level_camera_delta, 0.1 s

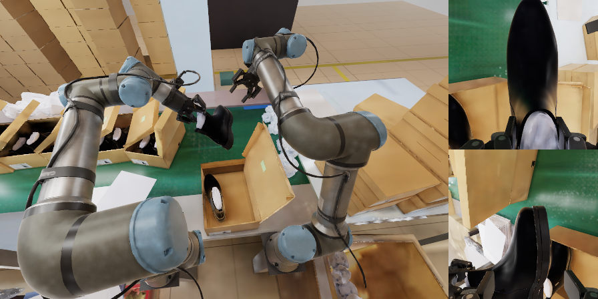R 49 483 690, -64 67 -36, 70 71 7, 79. L -94 485 544, 69 72 6, 72 -69 7, 45. Camera 912, -2 79 62, 100 2 0

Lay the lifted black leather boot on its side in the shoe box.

R495502501500500500501 L495496507501500497459
